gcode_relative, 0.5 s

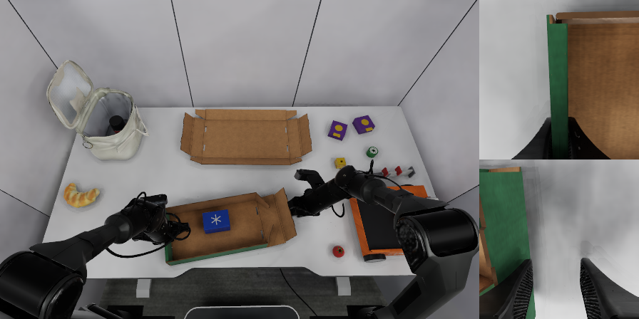R 285 -144 37, -6 50 -86, 15 -85 -50, 36. L 216 218 33, 2 -1 -100, 17 -98 2, 9. Camera 10 19 856, 49 -1 -87, -1 -100 0

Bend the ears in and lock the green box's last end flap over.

T1 G91 G1 X-7.8 Y47.3 Z21.6 A9.9 B1.6 C0.2 S36.3
T2 G91 G1 X-0.6 Y0.1 Z0.0 A0.0 B0.0 C0.0 S0.0
